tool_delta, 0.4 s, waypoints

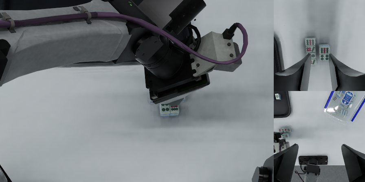R 274 404 386, 0 87 49, 100 0 -1, 87. L 77 658 315, 54 84 -1, 7 -5 -100, 34. Camera 717, 1 90 43, 100 -1 0

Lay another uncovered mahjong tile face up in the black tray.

R500500500 L507513500506504502501
